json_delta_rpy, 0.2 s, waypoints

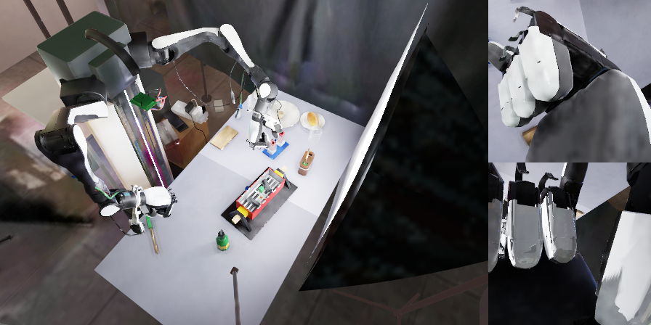R 257 -262 54, -27 19 -94, -58 -81 0, 39, tips 32 102 73, 35 37 78, 22 74 4, 40 70 -7, 51 71 -24. L 488 228 95, 17 53 -83, -27 -79 -56, 39, tips 34 -101 84, 36 -35 86, 20 -70 21, 33 -71 6, 48 -69 -7. Camera 799 -554 1161, -28 49 -83, 87 50 0

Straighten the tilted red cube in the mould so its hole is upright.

{"right": {"position": {"x": -0.1, "y": 0.1, "z": -0.1}, "rotation": {"roll": 0.0, "pitch": 0.1, "yaw": 0.0}, "grip": 0.47, "thumb": {"thumb_x": 0.1, "thumb_y": -0.7, "thumb_z": -0.1}, "index": {"index_x": 0.1, "index_y": 0.6, "index_z": -0.2}}, "left": {"position": {"x": 0.4, "y": 2.7, "z": -6.1}, "rotation": {"roll": 0.1, "pitch": 0.1, "yaw": 0.1}, "grip": 0.38, "thumb": {"thumb_x": 0.0, "thumb_y": 0.1, "thumb_z": 0.0}, "index": {"index_x": 0.0, "index_y": -0.6, "index_z": -0.2}}}
